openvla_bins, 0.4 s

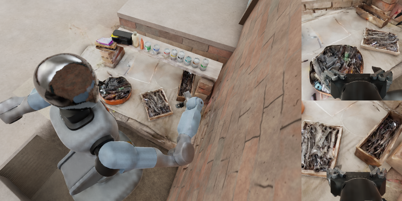R 243 19 1353, -11 -1 99, 91 -39 10, 87. L -326 -91 1309, 59 13 80, 52 69 -50, 104. Camera 1273, 0 -51 -86

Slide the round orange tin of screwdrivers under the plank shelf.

111 133 115 112 105 78 212 101 138 141 114 109 125 255
